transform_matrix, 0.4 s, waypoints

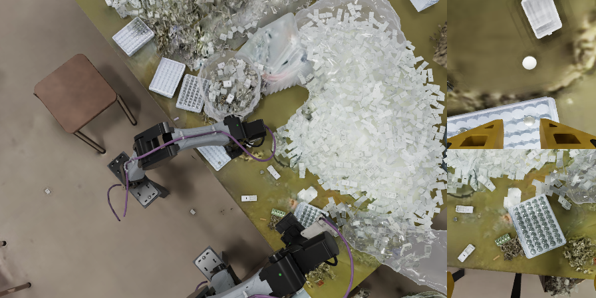R 276 -272 321, 51 1 -86, 1 -100 -1, 93. L 336 69 47, 2 0 -100, -27 -96 -1, 20. Camera 136 -95 1357, 13 14 -98, 73 -69 0
right matrix: 0.860 0.007 0.510 0.276 0.002 -1.000 0.011 -0.272 0.510 -0.009 -0.860 0.321; gripper: 0.093
left matrix: 0.962 -0.274 0.015 0.336 -0.274 -0.962 0.002 0.069 0.014 -0.006 -1.000 0.047; gripper: 0.020

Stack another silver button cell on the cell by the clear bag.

right matrix: 0.860 0.008 0.510 0.276 0.002 -1.000 0.012 -0.272 0.510 -0.009 -0.860 0.321
left matrix: 0.994 -0.079 0.076 0.318 -0.076 -0.996 -0.037 0.065 0.078 0.031 -0.996 0.054
